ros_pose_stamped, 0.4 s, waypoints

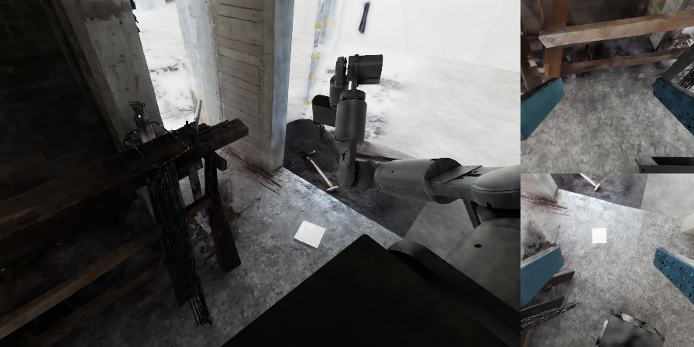R 511 -719 179, 18 -42 -89, -92 -39 0, 94. L 506 430 -125, 73 3 -68, 1 -100 -4, 94. Base. Head -36 40. Camera 46 -32 662, 62 -45 -64, -59 -81 0
right_pose: {position: {x: 0.5109, y: -0.7194, z: 0.1786}, orientation: {x: 0.810, y: -0.538, z: 0.195, w: 0.130}}
right_gripper: {position: 0.0940}
left_pose: {position: {x: 0.5058, y: 0.4303, z: -0.1254}, orientation: {x: -0.918, y: 0.004, z: -0.396, w: 0.020}}
left_gripper: {position: 0.0940}
base: {forward: 0.0000, left: 0.0000, turn_left: 0.000}
head: {pan: -0.627, tilt: 0.697}

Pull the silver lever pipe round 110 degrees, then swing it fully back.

right_pose: {position: {x: 0.5110, y: -0.7193, z: 0.1786}, orientation: {x: 0.810, y: -0.538, z: 0.195, w: 0.129}}
left_pose: {position: {x: 0.5057, y: 0.4303, z: -0.1256}, orientation: {x: -0.918, y: 0.004, z: -0.396, w: 0.020}}
base: {forward: 0.0109, left: -0.0159, turn_left: 0.036}
